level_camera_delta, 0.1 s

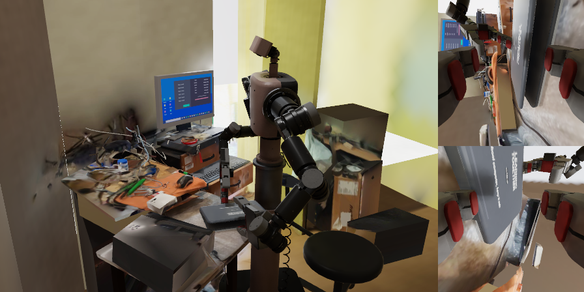R 30 843 1639, 2 35 -94, 2 -94 -34, 106. L 86 840 1471, -26 25 93, 8 97 -24, 106. Camera 919, 0 34 94, 100 0 0

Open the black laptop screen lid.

R499499503500500499499 L498498503501500500500
